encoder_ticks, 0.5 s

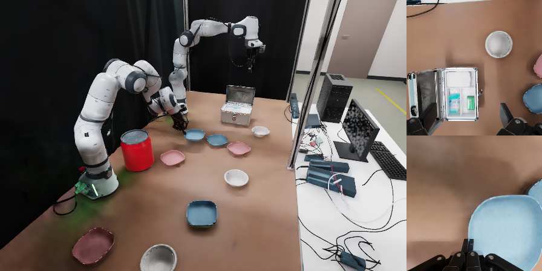R joints 47 30 27 -115 -54 139 14, 234 65 87, 36 6 -93, 92 15 37, 2. L joints 2 8 -11 -83 4 96 -6, 620 462 466, 8 3 -100, -4 -100 -3, 87. Camera 782 -1179 875, -27 82 -51, 95 31 0
2582,2389,2355,743,1435,3630,2204,2,2069,2138,1923,1099,2088,3138,1981,87

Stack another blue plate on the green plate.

2574,2379,2365,737,1451,3623,2190,0,2069,2138,1923,1099,2088,3138,1981,87
